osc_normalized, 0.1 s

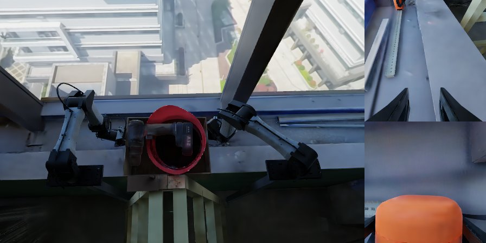R 309 -185 37, 40 11 -91, -8 -99 -15, 76. L 257 286 109, -11 -88 -46, -99 12 0, 36. Camera -176 23 1351, 40 -2 -92, -3 -100 1

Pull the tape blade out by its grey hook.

[-0.004, -0.004, -0.001, -0.006, 0.003, 0.001, -0.51, 0.000, 0.000, 0.000, 0.000, 0.000, 0.000, 0.28]
